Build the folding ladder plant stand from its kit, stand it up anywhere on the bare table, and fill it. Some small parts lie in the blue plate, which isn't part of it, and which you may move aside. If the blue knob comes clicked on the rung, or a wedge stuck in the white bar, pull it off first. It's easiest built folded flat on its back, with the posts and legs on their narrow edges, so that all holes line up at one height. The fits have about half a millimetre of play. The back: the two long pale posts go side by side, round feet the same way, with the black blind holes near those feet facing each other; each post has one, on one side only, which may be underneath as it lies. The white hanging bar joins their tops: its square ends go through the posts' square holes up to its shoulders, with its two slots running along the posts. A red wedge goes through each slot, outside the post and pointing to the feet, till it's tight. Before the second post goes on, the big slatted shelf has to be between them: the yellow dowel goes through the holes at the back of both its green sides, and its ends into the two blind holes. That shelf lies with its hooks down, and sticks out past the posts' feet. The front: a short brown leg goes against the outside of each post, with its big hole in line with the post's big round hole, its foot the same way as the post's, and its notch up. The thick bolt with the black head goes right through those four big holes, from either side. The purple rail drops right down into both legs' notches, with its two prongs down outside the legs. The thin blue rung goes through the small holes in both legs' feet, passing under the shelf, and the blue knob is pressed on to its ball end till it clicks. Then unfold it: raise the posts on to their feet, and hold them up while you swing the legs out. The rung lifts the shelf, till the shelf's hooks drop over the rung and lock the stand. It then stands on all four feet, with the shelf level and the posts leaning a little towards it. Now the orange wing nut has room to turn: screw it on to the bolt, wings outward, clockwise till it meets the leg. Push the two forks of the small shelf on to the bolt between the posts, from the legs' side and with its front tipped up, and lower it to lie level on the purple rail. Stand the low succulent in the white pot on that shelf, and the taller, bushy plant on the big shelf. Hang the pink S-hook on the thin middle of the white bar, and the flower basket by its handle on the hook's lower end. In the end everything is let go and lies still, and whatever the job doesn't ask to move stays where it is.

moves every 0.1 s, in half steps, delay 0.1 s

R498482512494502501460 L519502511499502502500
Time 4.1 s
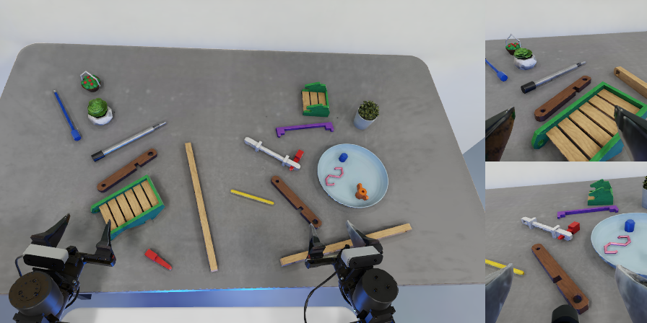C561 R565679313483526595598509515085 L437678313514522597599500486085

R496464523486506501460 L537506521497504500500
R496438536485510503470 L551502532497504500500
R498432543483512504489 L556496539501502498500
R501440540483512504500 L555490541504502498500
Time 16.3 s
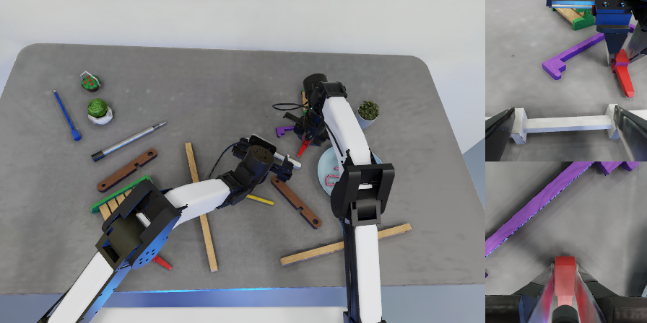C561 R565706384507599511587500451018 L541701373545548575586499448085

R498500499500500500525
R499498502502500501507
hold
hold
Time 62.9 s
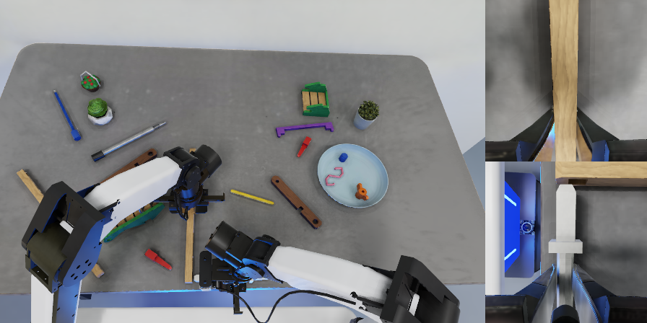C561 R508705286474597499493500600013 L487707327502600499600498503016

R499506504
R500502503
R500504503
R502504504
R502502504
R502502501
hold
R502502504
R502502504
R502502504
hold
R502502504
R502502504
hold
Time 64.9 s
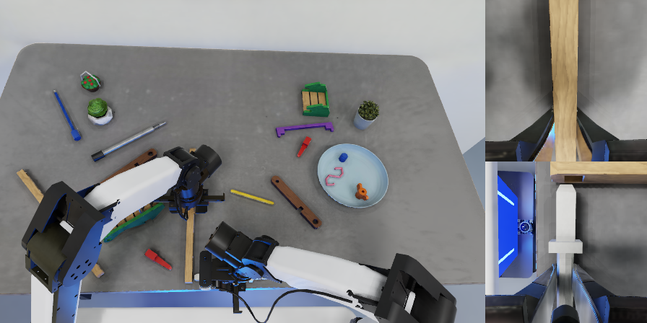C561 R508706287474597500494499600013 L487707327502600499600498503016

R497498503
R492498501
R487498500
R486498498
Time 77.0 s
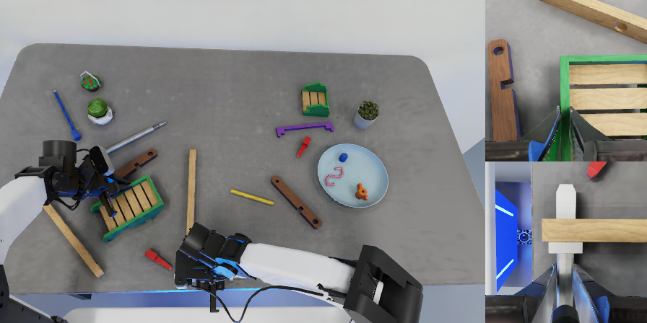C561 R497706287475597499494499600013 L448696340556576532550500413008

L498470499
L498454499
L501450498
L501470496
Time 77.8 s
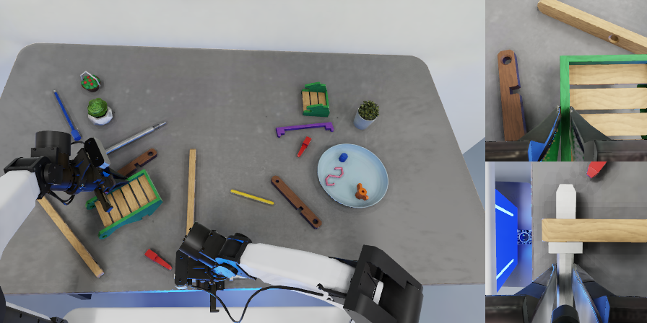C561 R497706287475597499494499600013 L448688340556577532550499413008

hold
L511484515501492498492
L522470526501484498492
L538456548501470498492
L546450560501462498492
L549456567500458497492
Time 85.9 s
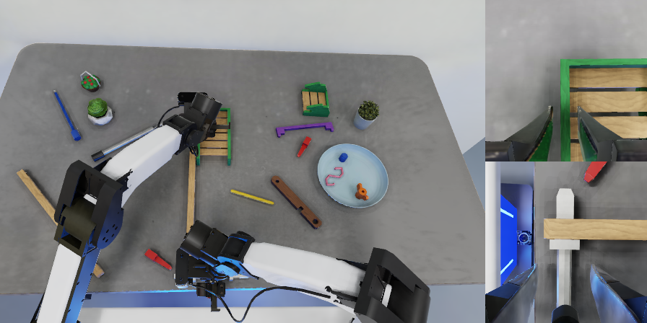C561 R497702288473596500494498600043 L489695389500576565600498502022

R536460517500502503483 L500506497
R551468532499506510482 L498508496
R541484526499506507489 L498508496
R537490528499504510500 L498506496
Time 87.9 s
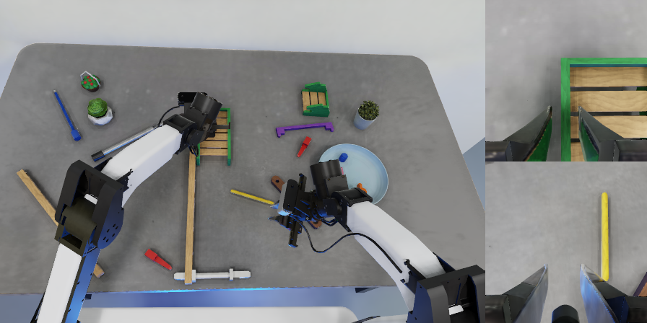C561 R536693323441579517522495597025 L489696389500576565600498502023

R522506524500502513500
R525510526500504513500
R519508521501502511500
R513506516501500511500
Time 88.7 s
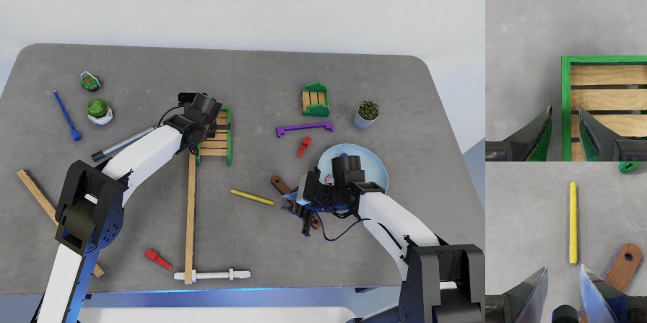C561 R544695330435573521527496596025 L489696389500577564600499502023

R506506508499500507500
R505506507499500507500
R503504503498500506500
hold
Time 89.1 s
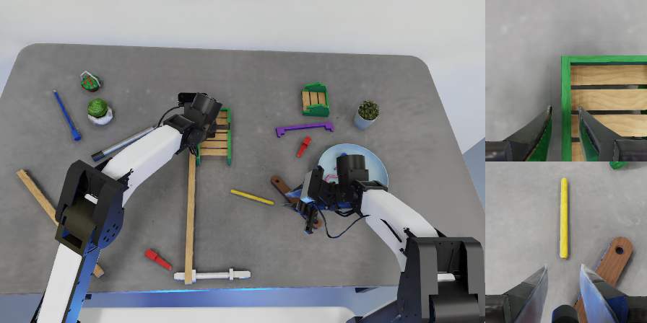C561 R546696332434571522528496596025 L489696389500577564600499502023

R497500497
R495502496
R497502495
R497502495
R497502495
R495502493
R495502493
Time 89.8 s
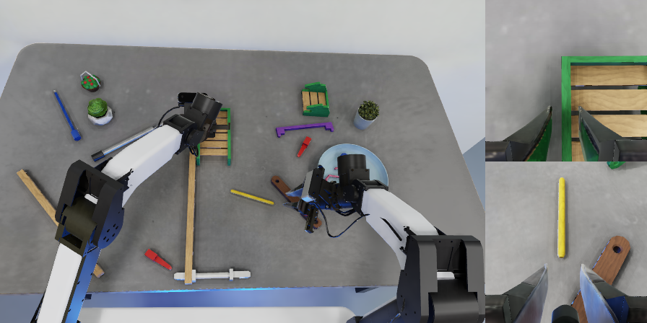C561 R546696333433571522528496596025 L489696389500577564600499502023

R495500496
R497502495
R497502495
R497502495
R498502496
R487514500
R476526504
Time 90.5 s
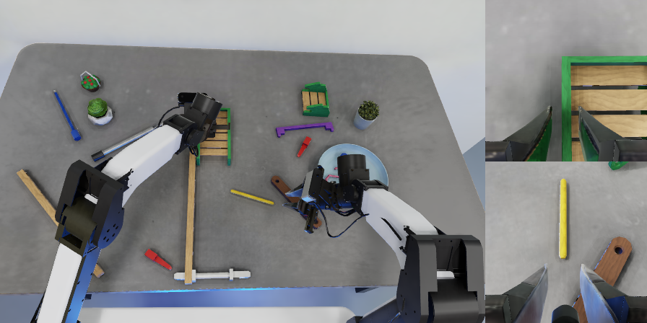C561 R546697333433571522528497596025 L489696389500577564600499502023

R470534508
R471536510
R478532510
R481526510
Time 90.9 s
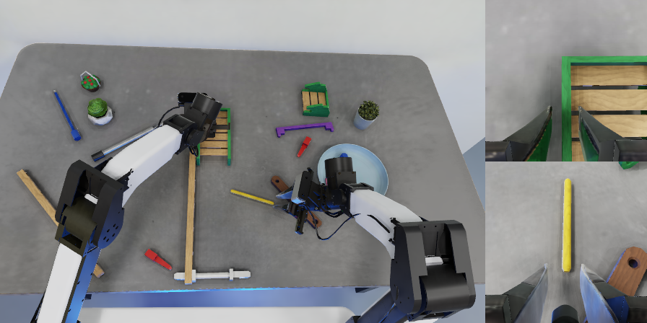C561 R540702333432570520526498596025 L489696389500577564600499502023

R484520510
R486518507
R493514505501502498494
R499508502501502498494
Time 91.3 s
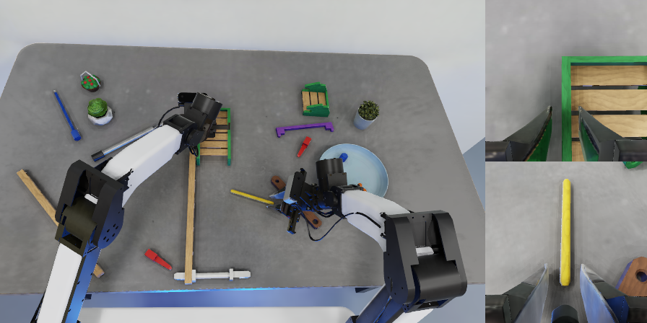C561 R537705335431570521527497596024 L489696389500577564600499502023

R502504501
R502504501
R502504501
hold
R502504501498500499480
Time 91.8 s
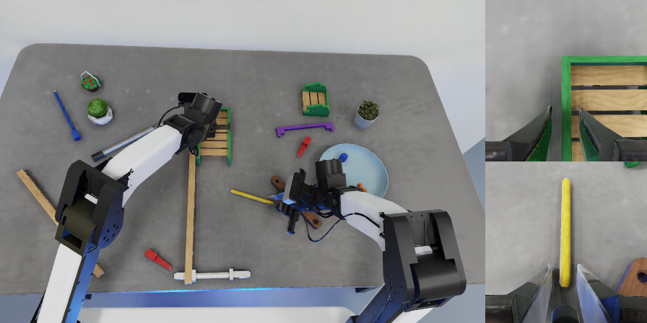C561 R537706335431570521527497596020 L489696389500577564600499502023

R502504501498500499480
R501502498498500499492
R501502498498500499493
R501502498498500499493
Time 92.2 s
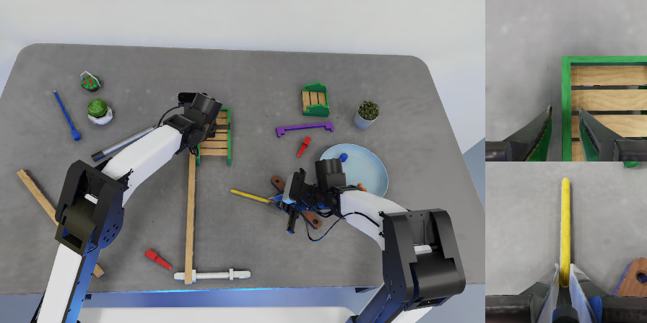C561 R537706335432570521527497596008 L489696389500577564600499502023

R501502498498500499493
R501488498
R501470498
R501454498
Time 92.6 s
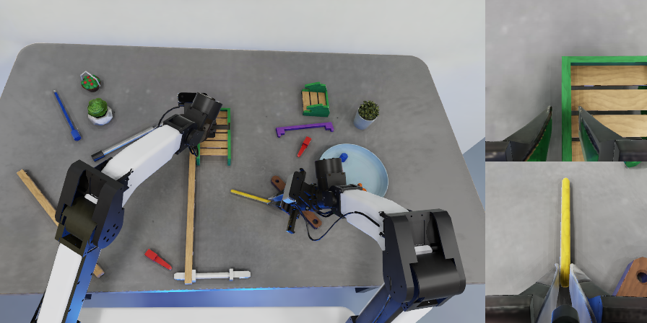C561 R537705335432570521527498596008 L489696389500577564600499502023

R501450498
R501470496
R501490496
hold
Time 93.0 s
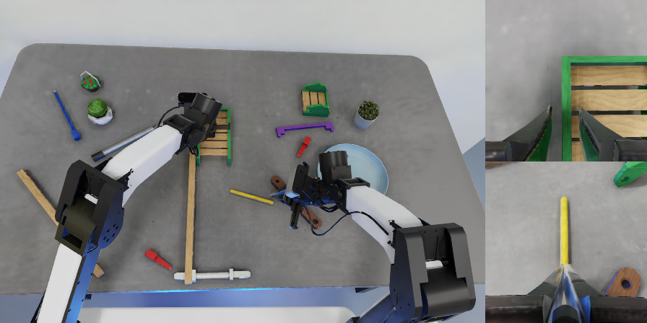C561 R537698335432570521527497596000 L489696389500577564600499502023

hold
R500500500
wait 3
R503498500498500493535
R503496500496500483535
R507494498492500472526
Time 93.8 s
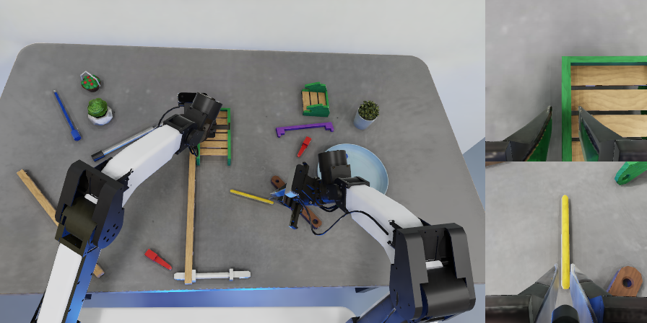C561 R537698335434572520527498596018 L489696389500577564600499502023

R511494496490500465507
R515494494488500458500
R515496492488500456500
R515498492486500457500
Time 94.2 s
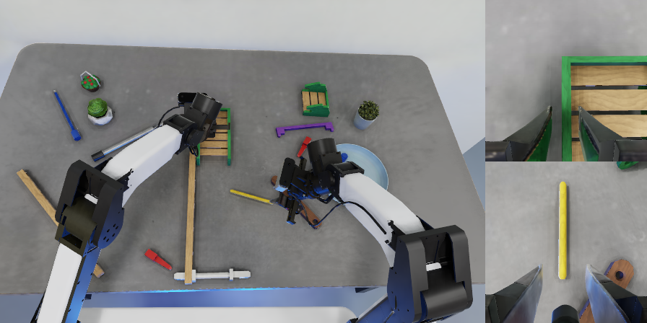C561 R538695335451586516525496597035 L489696389500577564600499502023

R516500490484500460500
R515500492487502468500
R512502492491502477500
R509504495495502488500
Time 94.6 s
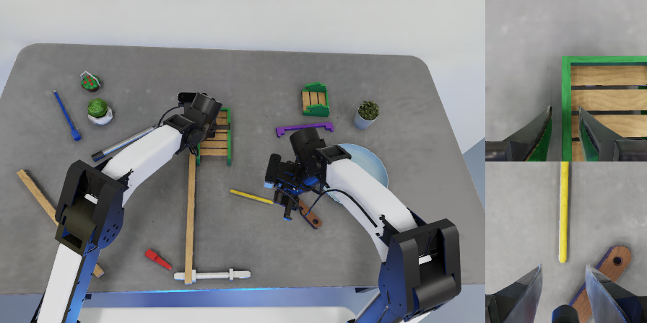C561 R540694335472596509524497597035 L489696389500577564600499502023

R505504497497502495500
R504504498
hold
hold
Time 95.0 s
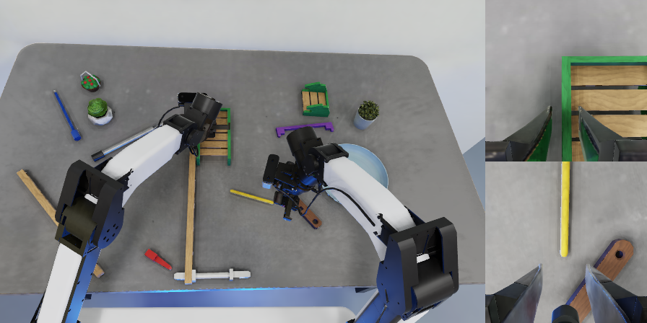C561 R541694334474596508524498597035 L489696389500577564600499502023

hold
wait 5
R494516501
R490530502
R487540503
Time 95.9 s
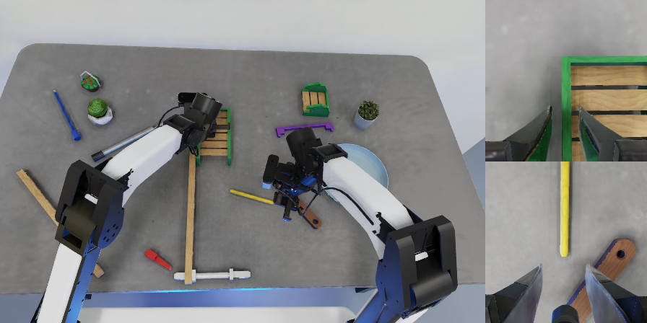C561 R540696334475596508525499597035 L489696389500577564600499502023

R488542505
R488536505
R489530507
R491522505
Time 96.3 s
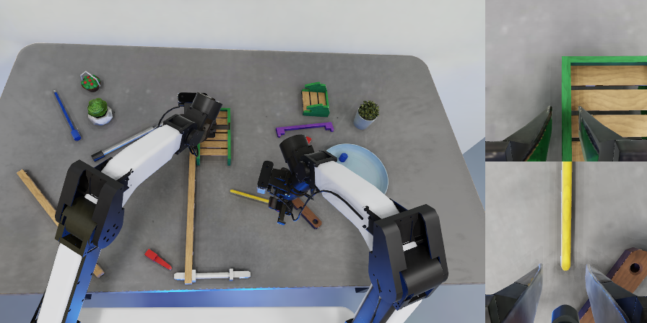C561 R539704335475597507525499597035 L489696389500577564600499502023

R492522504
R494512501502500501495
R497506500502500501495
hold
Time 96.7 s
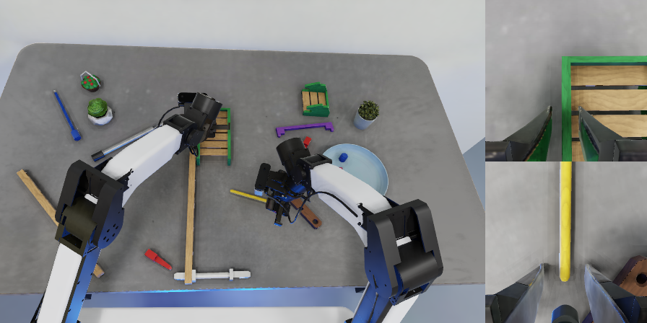C561 R538707335475596508525499597032 L489696389500577564600499502023

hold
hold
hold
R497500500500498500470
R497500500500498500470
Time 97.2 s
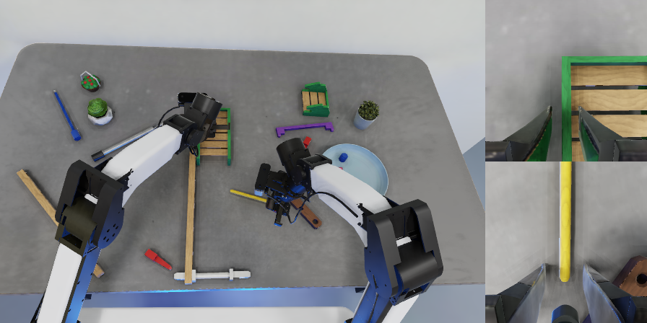C561 R538707335475596508525498597024 L489696389500577564600499502023

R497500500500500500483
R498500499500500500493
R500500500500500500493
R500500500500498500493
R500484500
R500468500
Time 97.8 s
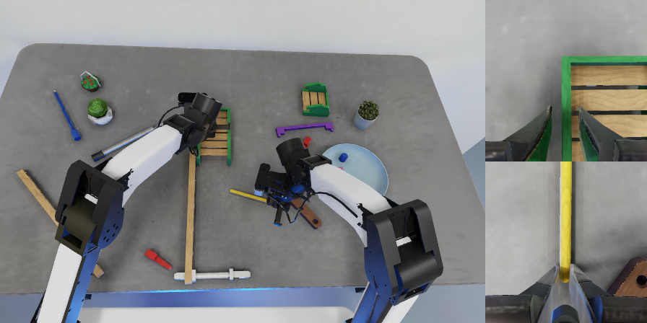C561 R538707335475596508525498597008 L489696389500577564600499502023

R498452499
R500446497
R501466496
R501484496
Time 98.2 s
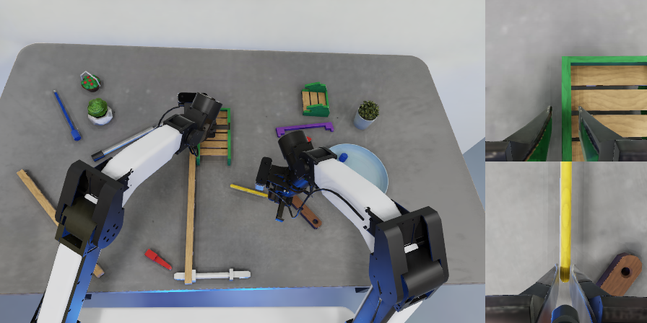C561 R538699336474596509525498597008 L489696389500577564600499502023

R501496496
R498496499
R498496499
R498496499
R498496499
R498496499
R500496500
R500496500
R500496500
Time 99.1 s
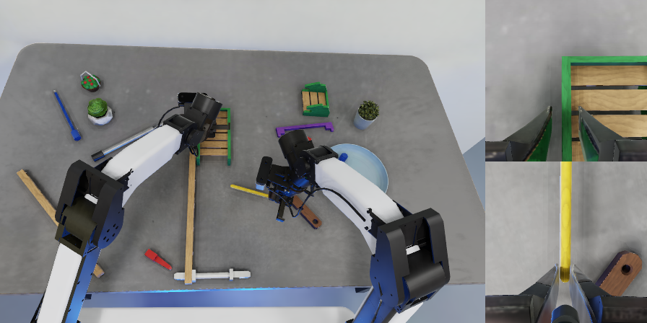C561 R538699335475596508525499597008 L489696389500577564600499502023

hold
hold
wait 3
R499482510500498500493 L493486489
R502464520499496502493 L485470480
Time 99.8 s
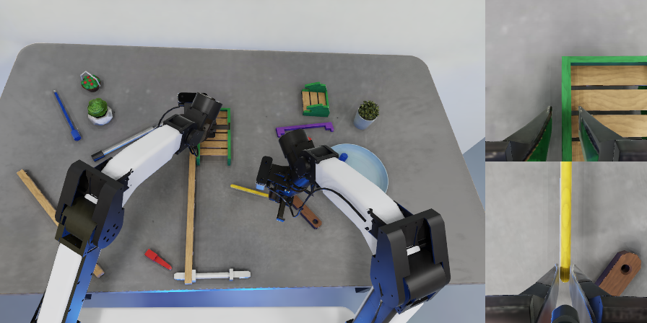C561 R538698335475596508524498597008 L489696389499577564600499502023

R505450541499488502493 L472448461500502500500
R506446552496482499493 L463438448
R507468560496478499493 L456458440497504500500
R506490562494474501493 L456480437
